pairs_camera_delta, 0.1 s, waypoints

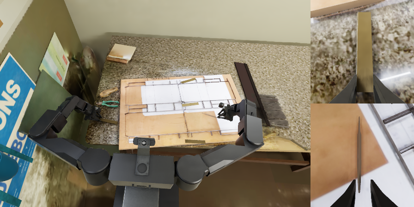R 452 86 1222, -52 30 80, 35 -78 52, 21. L -385 107 1206, 55 55 63, -18 81 -55, 23. Camera 1088, 2 -56 -83

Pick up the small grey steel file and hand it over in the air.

R: position x=-2 y=+9 z=+5 rotation rx=-1.8 ry=+0.0 rz=-1.1 grip=+1 | L: rotation rx=-0.1 ry=-0.5 rz=+0.3 grip=-10
